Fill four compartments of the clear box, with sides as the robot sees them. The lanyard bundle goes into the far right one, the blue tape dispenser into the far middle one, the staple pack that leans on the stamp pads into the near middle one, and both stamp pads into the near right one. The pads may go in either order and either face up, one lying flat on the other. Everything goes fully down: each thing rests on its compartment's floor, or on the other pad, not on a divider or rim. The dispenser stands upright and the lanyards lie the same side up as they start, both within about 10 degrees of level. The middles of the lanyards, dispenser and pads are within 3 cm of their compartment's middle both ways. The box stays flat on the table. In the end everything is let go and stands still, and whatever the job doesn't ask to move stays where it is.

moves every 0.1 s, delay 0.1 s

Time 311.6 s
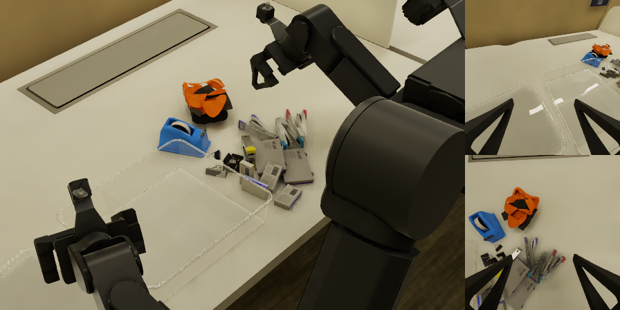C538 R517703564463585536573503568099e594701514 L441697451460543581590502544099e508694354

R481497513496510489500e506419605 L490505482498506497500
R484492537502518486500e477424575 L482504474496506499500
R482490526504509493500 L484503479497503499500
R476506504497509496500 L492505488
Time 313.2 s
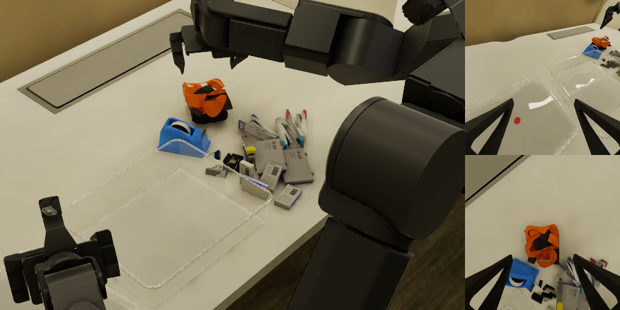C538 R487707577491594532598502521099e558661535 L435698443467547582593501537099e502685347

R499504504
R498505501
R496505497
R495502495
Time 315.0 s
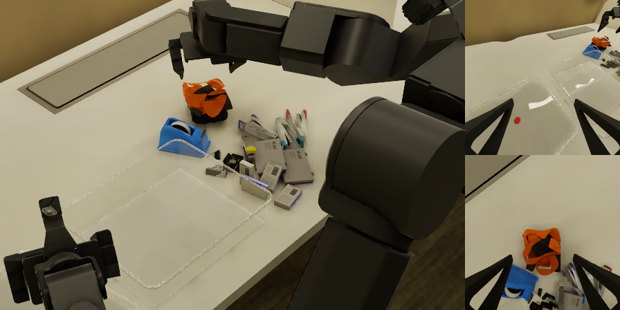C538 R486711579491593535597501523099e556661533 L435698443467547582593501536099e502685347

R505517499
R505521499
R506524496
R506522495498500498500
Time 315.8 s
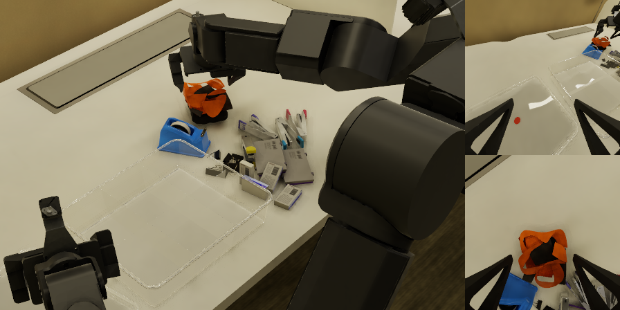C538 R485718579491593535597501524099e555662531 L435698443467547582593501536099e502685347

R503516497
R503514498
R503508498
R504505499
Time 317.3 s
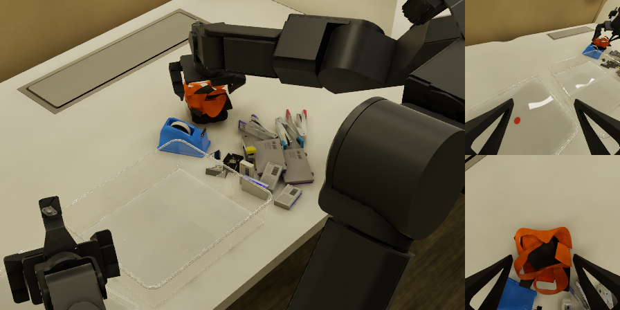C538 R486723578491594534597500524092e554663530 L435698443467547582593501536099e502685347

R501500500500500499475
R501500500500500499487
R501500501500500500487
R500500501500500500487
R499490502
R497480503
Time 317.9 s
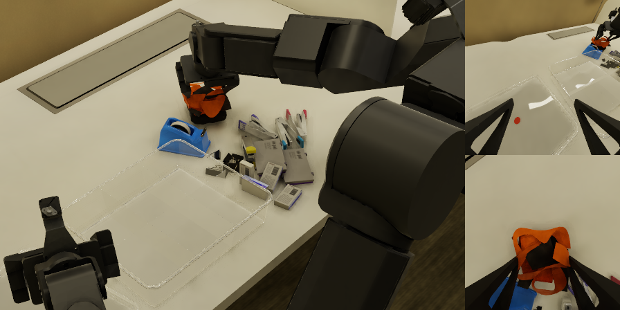C538 R486723578492594533597500524073e554663530 L435698443467547582593501536099e502685347

R496467505
R497456508503500501490
R495448512504499503490
R496448511504499503490
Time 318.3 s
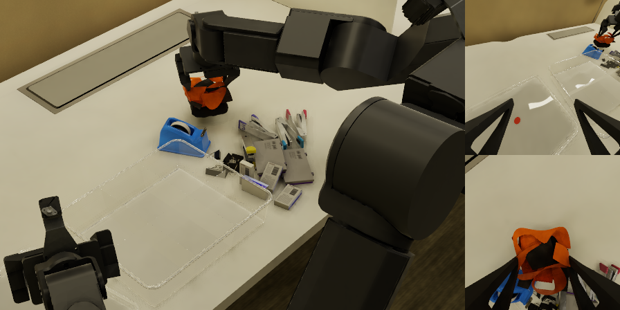C538 R486715576494595530597499523073e555661532 L435698443467547582593501536099e502685347

R495454499504497502490
R495460488504494502490
R492474476504491502490
R493487470503489502490
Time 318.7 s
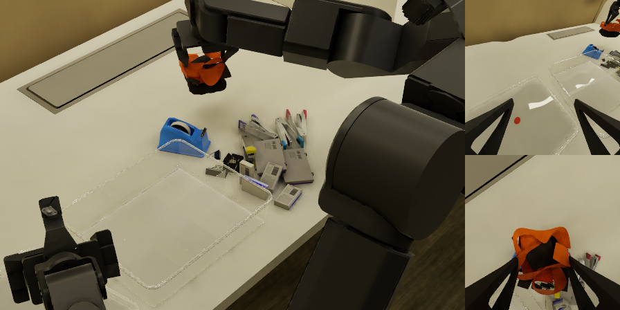C538 R485699572491595531596500527073e558658536 L435698443467547582593501536099e502685347

R495498465501489501490e507501506
R499502478501493500490e506496507
R500495484505493500490
R499495476502492501490
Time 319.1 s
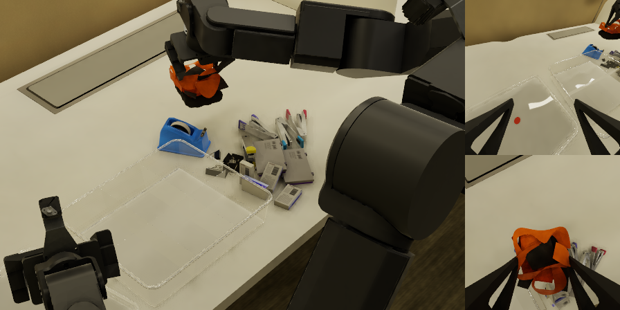C538 R483699560487595530592500538073e559659537 L435698443467547582593501536099e502685347

R496496466502489501490
R498500475501493500490e499491504
R497501475501493500490e497487505
R497492479505491500490
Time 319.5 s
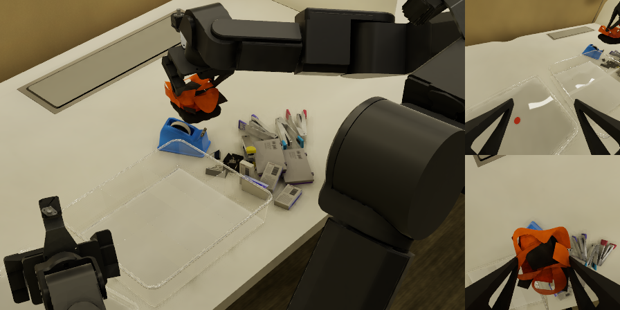C538 R482700547484595526588501548073e559659537 L435698443467547582593501536099e502685347

R494487472503490502490
R495491478502492501490
R495494475502492501490e493487501
R494496468501491501490e490485499
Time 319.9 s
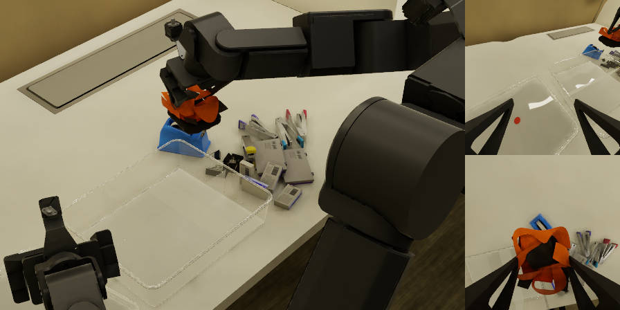C538 R481700537481595526583501556073e558658537 L435698443467547582593501536099e502685347

R492490464503488501490
R492490474501492502490
R491494470501491502490
R492497469501491501490e489489494
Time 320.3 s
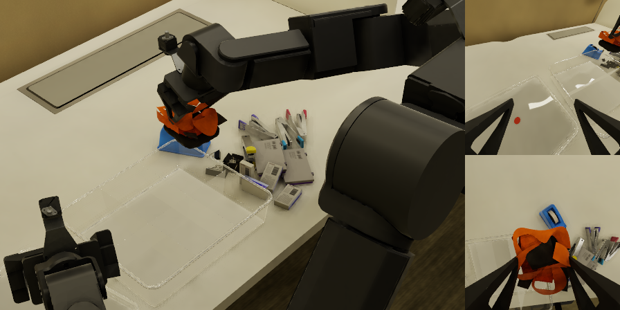C538 R479699527478594526577500564073e556655536 L435698443467547582593501536099e502685347

R494499469500491501490e488487495
R492492476503492502490
R493491483501494502490
R494498487501496501490
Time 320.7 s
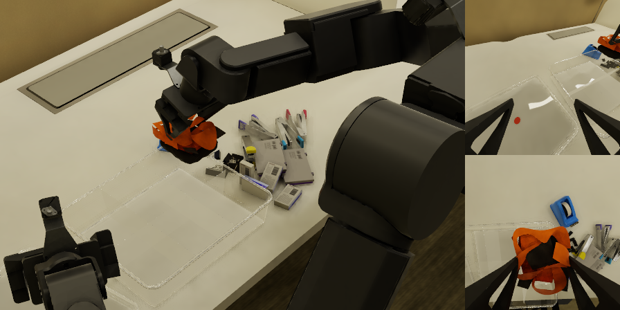C538 R478700519476594523571500570073e553653535 L435698443467547582593501536099e502685347

R496503491e494495497
R497506492e495495497
R496503495
R495500495
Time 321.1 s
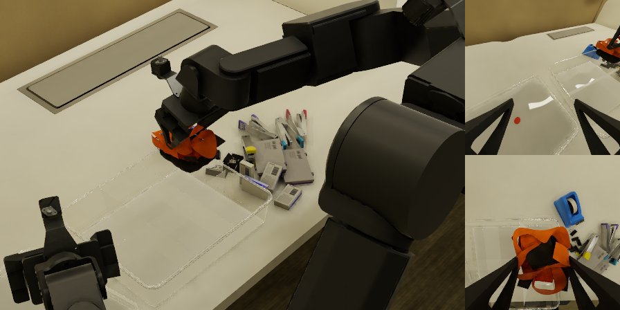C538 R478703516476594523570500572073e552653534 L435698443467547582593501536099e502685347

R496503493
R496504494
R497505494
R498503495
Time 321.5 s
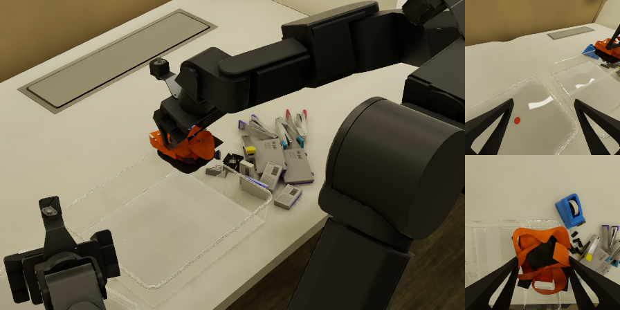C538 R477704516475594524569500572073e552653533 L435698443467547582593501536099e502685347

R497500496e497495499
R497499496e497494499
R497497497
R495494499
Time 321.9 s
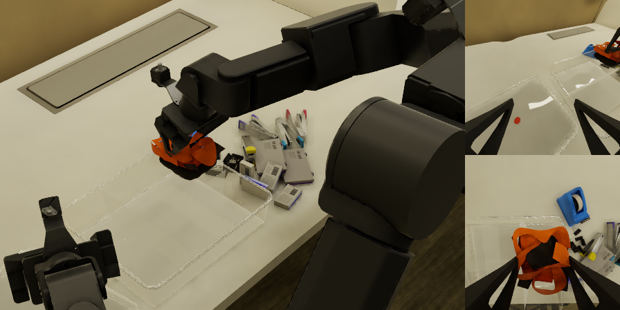C538 R478706515476594523569500572073e552654533 L435698443467547582593501536099e502685347

R497495498
R498497499
hold
hold
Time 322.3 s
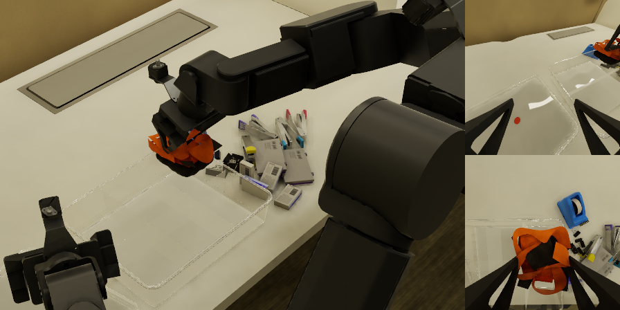C538 R477704515475594524569500573073e551653533 L435698443467547582593501536099e502685347

hold
hold
hold
R500507501
R499514502
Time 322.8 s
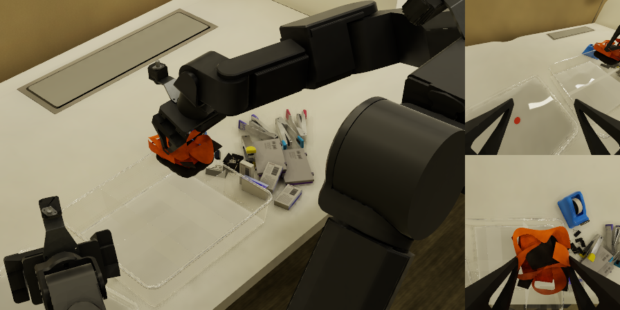C538 R477704515474594524569500573073e551653532 L435698443467547582593501536099e502685347

R501524502
R504529499
R505525498498501498490
R502518499
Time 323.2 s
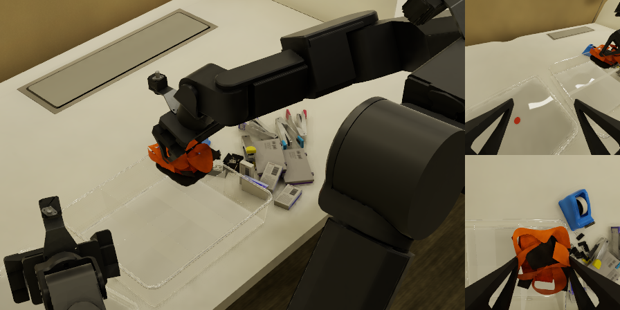C538 R477711515475593525568499573073e552657531 L435698443467547582593501536099e502685347

R500513500
R502514499
R503514498
R503511499
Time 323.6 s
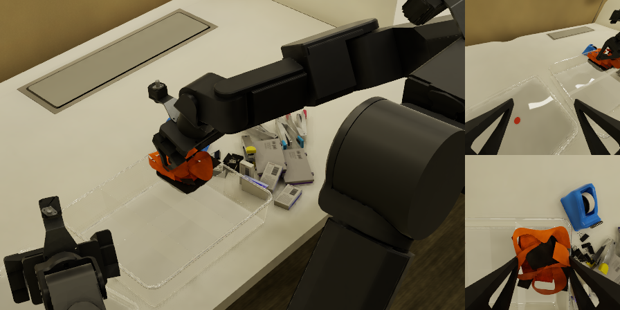C538 R476715516475593525568499573073e552660530 L435698443467547582593501536099e502685347

R502510499
R501510499
R502512499
R502509499
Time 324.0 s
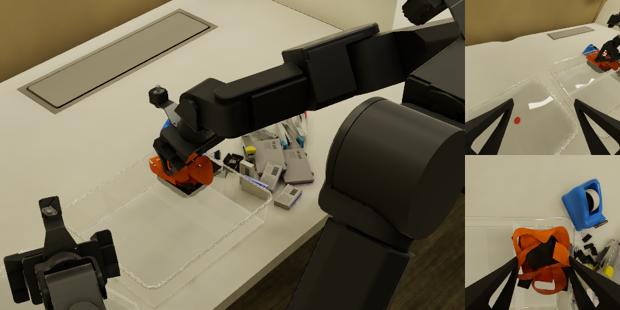C538 R476718516475594525568499573073e553662529 L435698443467547582593501536099e502685347

R502506500
R501504500
R501503500
R502504499
R501503499e503508498
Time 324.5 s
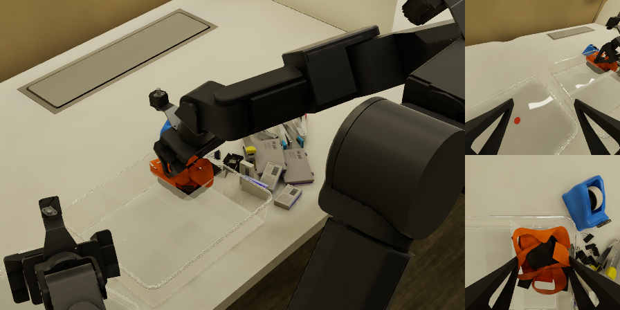C538 R476719516475594524568499573073e553663529 L435698443467547582593501536099e502685347

R502503499
R502504497
hold
hold
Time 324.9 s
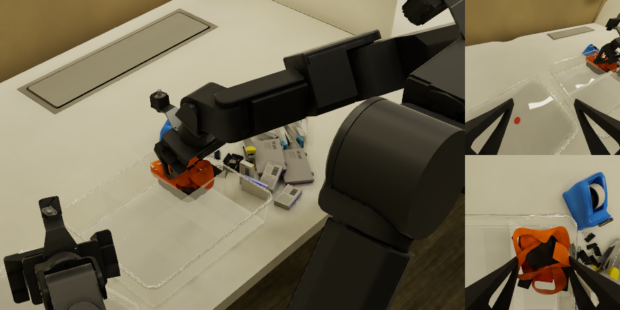C538 R477720515475594524568500573073e554664528 L435698443467547582593501536099e502685347

hold
hold
R500500501500500500514
R500501500500500500513
R501501500500500500509
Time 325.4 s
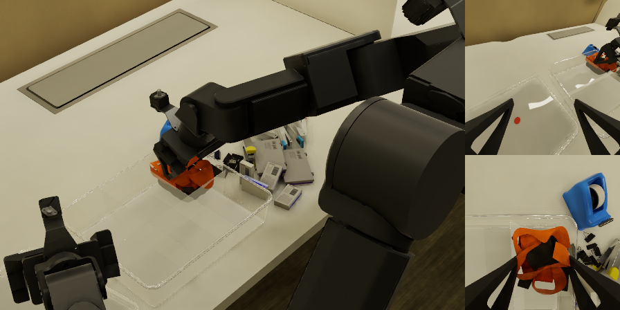C538 R476720515475594524568500573079e554664528 L435698443467547582593501536099e502685347

R501501500
hold
hold
R499492501
R496484502
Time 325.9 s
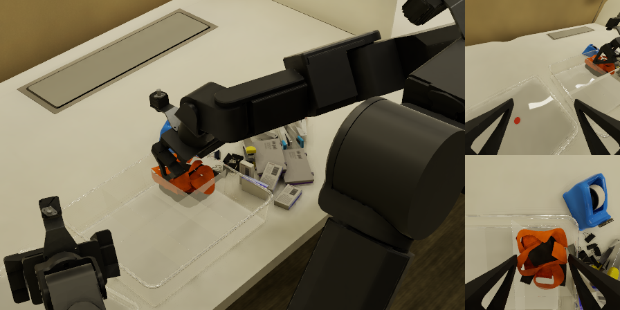C538 R477719515475594524568500573083e553664528 L435698443467547582593501536099e502685347

R495470503
R494457505
R492458515502494504500
R495469525502490505500
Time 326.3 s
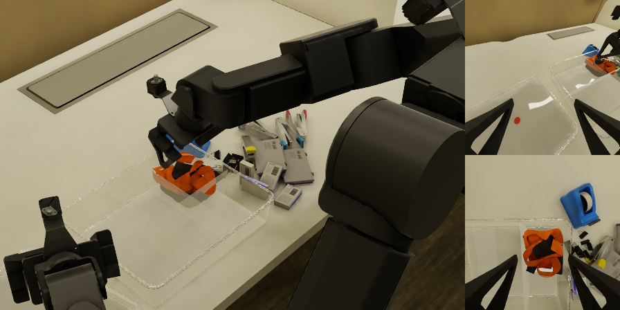C538 R475710515475594522567501574083e553659531 L435698443467547582593501536099e502685347

R503485541501489504492
R504492548501487505492
R503493548501488505500
R502493545501488505500
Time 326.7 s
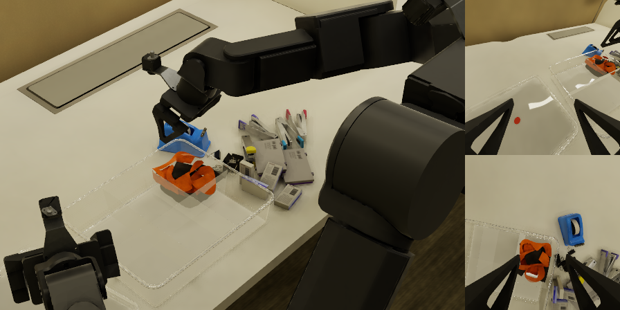C538 R474705526465592516549503587075e560655540 L435698443467547582593501536099e502685347

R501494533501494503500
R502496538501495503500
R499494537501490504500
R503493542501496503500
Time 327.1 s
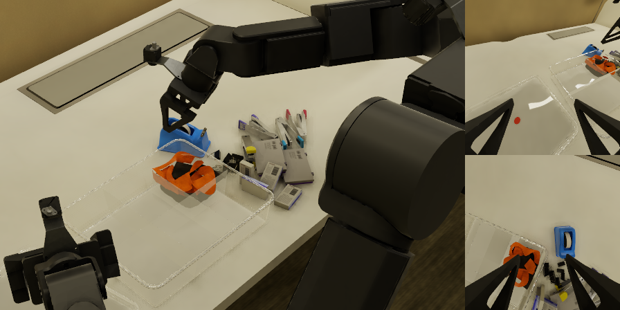C538 R473705534457590508531506595075e567654545 L435698443467547582593501536099e502685347

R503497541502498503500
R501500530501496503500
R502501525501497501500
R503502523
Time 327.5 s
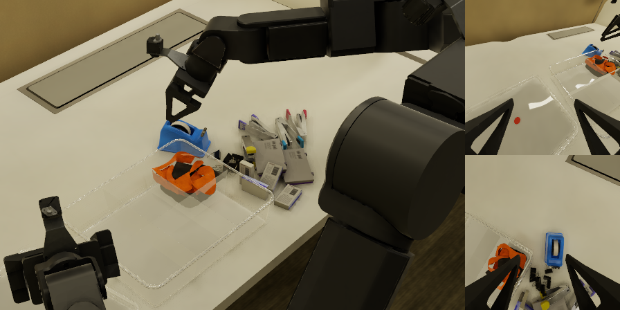C538 R472707542454588504521507597075e571653548 L435698443467547582593501536099e502685347

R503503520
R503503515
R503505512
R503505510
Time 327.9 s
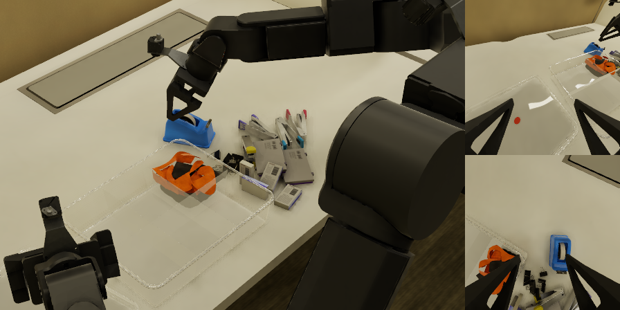C538 R472708546453588505522506597075e571653548 L435698443467547582593501536099e502685347

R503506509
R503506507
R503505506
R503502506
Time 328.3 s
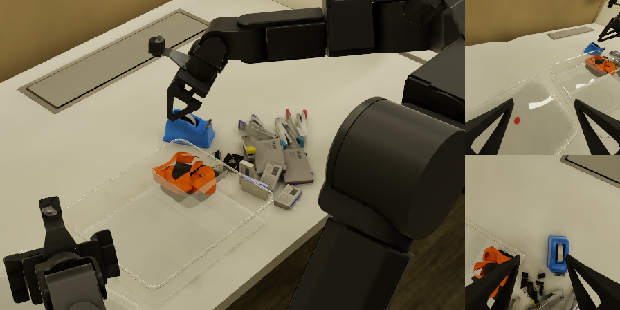C538 R472710547453588505522506597075e572653548 L435698443467547582593501536099e502685347

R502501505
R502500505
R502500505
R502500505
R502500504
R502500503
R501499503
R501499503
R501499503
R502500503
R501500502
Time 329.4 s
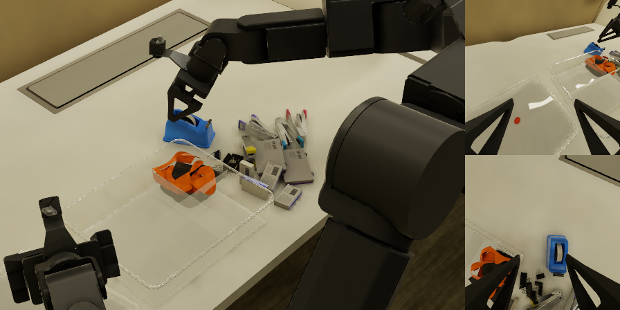C538 R473710548453588506523506597075e572653548 L435698443467547582593501536099e502685347

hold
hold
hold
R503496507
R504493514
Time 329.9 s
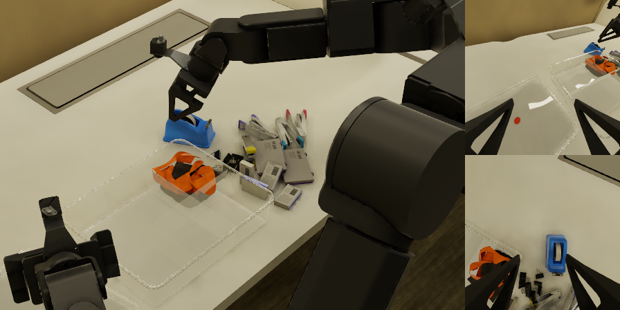C538 R473710548453588505523506597075e572653548 L435698443467547582593501536099e502685347

R505491520
R503489520
R501491511
R500497506
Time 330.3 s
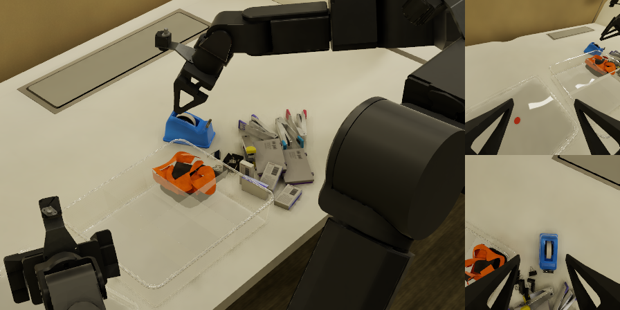C538 R475709554453588506523506597075e574652550 L435698443467547582593501536099e502685347

R499501504
R500504505
R500505504
R500505504
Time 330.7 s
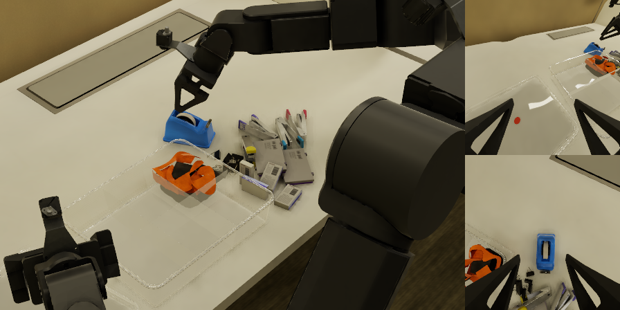C538 R475710555453588506523505597075e574651550 L435698443467547582593501536099e502685347

R500505503
R500504501
R500503499
R499503498
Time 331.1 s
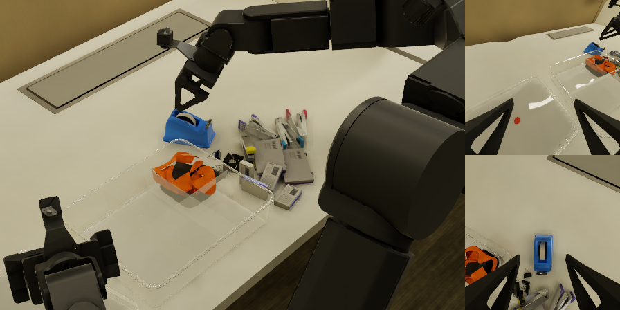C538 R475711557453588506523505597075e574651550 L435698443467547582593501536099e502685347

R500503498
R500502497
R499502497
R499502497
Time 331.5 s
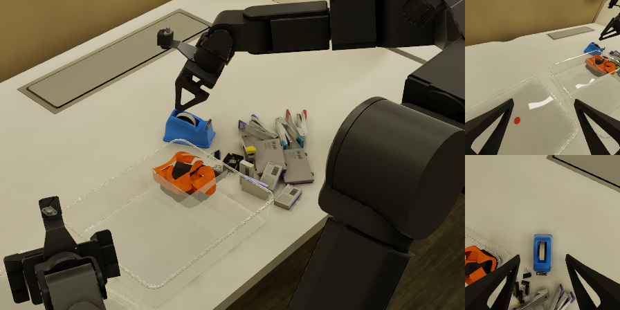C538 R476711557453588506523505597075e574652550 L435698443467547582593501536099e502685347

R499501497
R499500498
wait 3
R499510498500501500500
R499518498
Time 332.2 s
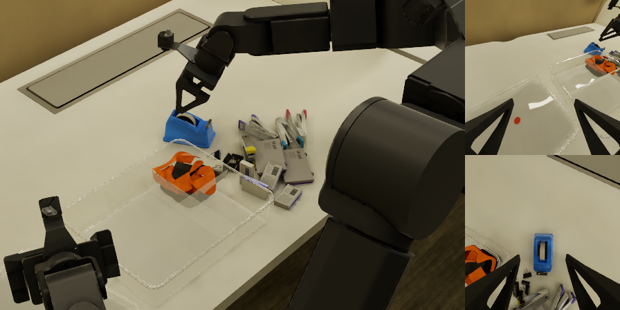C538 R476712557453588506523506597075e574652550 L435698443467547582593501536099e502685347

R500522496
R499518496
R498513496
R498510497
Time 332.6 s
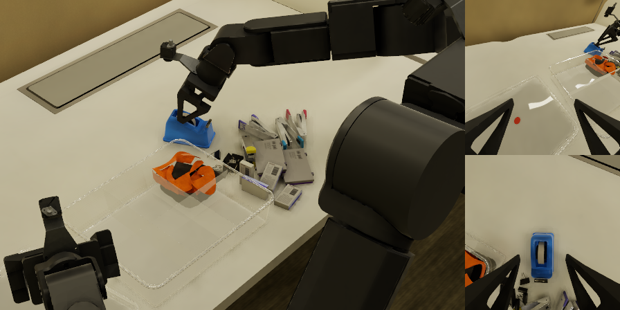C538 R476718557453588506525506597075e574655548 L435698443467547582593501536099e502685347

R499510496
R498510495
R497509496
R496509496
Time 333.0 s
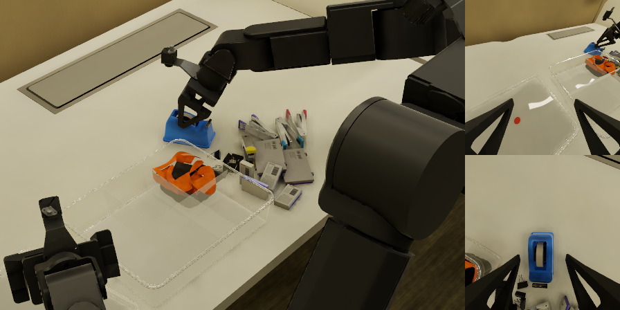C538 R476722557453588506525506597075e573656548 L435698443467547582593501536099e502685347

R496508498
R497506497
R498504497
R498502496
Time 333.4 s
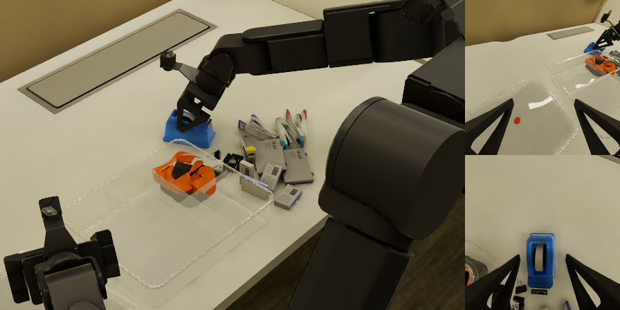C538 R476724557453588506525506597075e572657547 L435698443467547582593501536099e502685347

R498502496
R497502496
R498502496
R498501496
R499500498
hold
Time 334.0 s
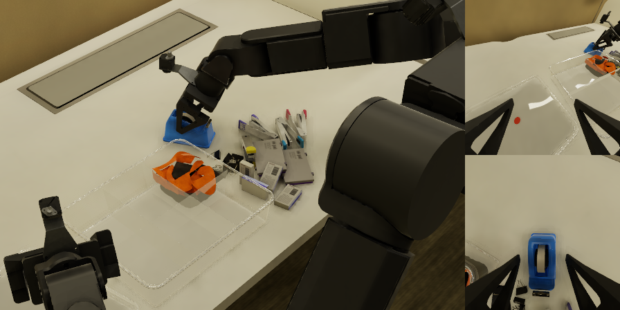C538 R476724557453588506524506597075e572657546 L435698443467547582593501536099e502685347

hold
R499499499500500501460
R499500499500500501460
R500500500499500500471
R501500500499500500488
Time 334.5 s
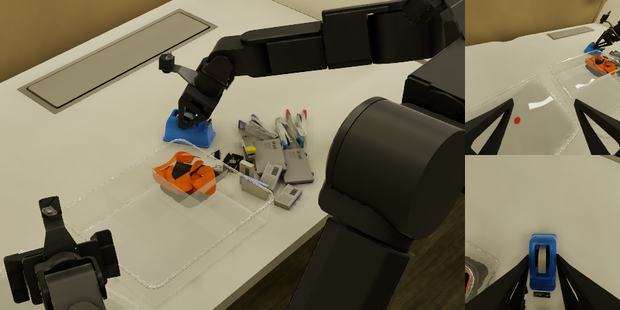C538 R475724556453588506524506597043e572657546 L435698443467547582593501536099e502685347

R500499500500500500488
R500499500500500500488
R498490502
R497480502
R497464502
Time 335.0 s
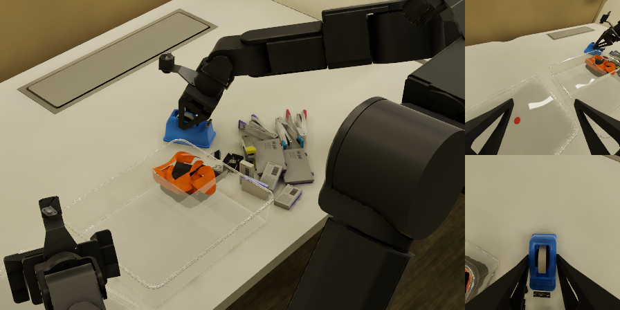C538 R476724556454588506524506597043e572657547 L435698443467547582593501536099e502685347

R496450503
R492437501502500504490
R492434498502502504490
R491454482501503504490
